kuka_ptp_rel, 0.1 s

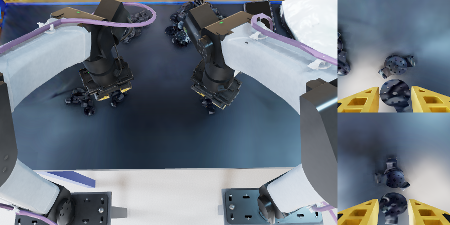R joints 25 95 59 -55 0 64, 246 -112 60, 0 0 -100, -62 -78 1, 27. L joints -22 99 63 -54 0 -44, 270 118 57, 0 0 -100, 37 -93 0, 27. Camera -12 -23 701, 33 2 -95, -2 -100 -3

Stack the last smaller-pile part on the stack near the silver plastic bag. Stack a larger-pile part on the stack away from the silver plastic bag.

R: PTP_REL {A1 -0.35, A2 1.09, A3 -1.26, A4 2.48, A5 0.00, A6 -0.36}
R: GRIP(20.8)
L: PTP_REL {A1 0.16, A2 1.14, A3 -1.37, A4 2.47, A5 0.00, A6 0.16}
L: GRIP(20.8)
